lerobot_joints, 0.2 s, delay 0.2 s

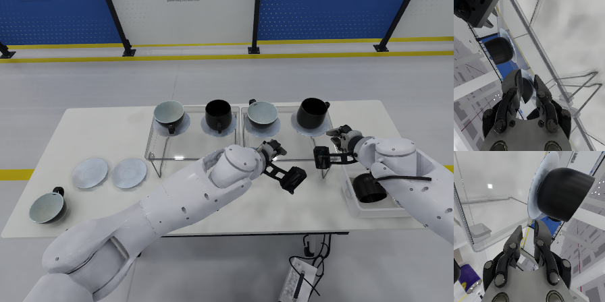R joints -38 -39 37 -81 -118 -31 10, 633 -312 176, 80 16 -59, 54 25 80, 22. L joints 27 -79 -20 -75 125 -37 -12, 561 -114 193, 59 -58 -57, -31 48 -82, 22. Camera 157 31 780, 57 1 -82, -1 -100 -2
{"right_j1.pos": -38.1, "right_j2.pos": -38.9, "right_j3.pos": 36.8, "right_j4.pos": -81.3, "right_j5.pos": -117.9, "right_j6.pos": -31.1, "right_j7.pos": 9.7, "right_grip.pos": 19, "left_j1.pos": 27.4, "left_j2.pos": -79.1, "left_j3.pos": -19.9, "left_j4.pos": -75.5, "left_j5.pos": 125.4, "left_j6.pos": -37.0, "left_j7.pos": -11.6, "left_grip.pos": 18}

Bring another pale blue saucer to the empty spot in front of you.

{"right_j1.pos": -36.3, "right_j2.pos": -30.5, "right_j3.pos": 34.7, "right_j4.pos": -87.4, "right_j5.pos": -122.9, "right_j6.pos": -35.6, "right_j7.pos": 1.2, "right_grip.pos": 30, "left_j1.pos": 33.0, "left_j2.pos": -72.7, "left_j3.pos": -21.9, "left_j4.pos": -85.6, "left_j5.pos": 124.1, "left_j6.pos": -37.7, "left_j7.pos": -17.9, "left_grip.pos": 19}
